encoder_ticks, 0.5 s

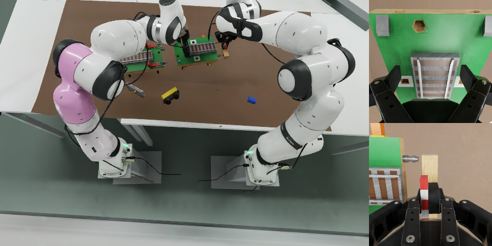R joints 9 15 13 -107 -4 120 12, 567 -174 105, -1 0 -100, 24 -97 0, 27. L joints -57 13 20 -114 -20 137 -124, 520 28 91, 5 -25 -97, 97 23 -1, 87. Camera -195 18 1042, 30 1 -95, 5 -100 1
2156,2213,2194,835,2001,3415,2182,27,1403,2199,2271,754,1824,3602,636,87

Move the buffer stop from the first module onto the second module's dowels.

2164,2237,2192,868,1993,3398,2207,1,1408,2212,2265,763,1820,3616,643,87
